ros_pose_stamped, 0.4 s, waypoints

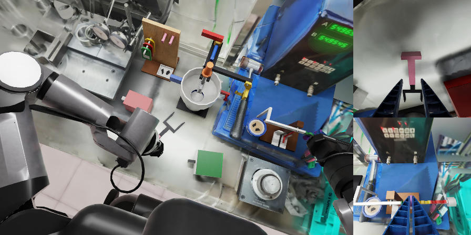R 423 -332 254, 70 1 -71, 1 -100 0, 3. L 277 123 50, 12 -6 -99, 43 90 0, 34. Camera 159 44 882, 26 3 -96, 33 -94 6
right_pose: {position: {x: 0.4229, y: -0.3318, z: 0.2543}, orientation: {x: -0.925, y: -0.002, z: -0.380, w: 0.003}}
right_gripper: {position: 0.0035}
left_pose: {position: {x: 0.2771, y: 0.1233, z: 0.0503}, orientation: {x: 0.220, y: 0.973, z: -0.015, w: 0.067}}
left_gripper: {position: 0.0337}

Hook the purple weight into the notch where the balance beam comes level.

right_pose: {position: {x: 0.4239, y: -0.3322, z: 0.2442}, orientation: {x: -0.925, y: -0.004, z: -0.381, w: 0.002}}
right_gripper: {position: 0.0000}
left_pose: {position: {x: 0.2772, y: 0.1235, z: 0.0501}, orientation: {x: 0.220, y: 0.973, z: -0.015, w: 0.066}}
left_gripper: {position: 0.0340}
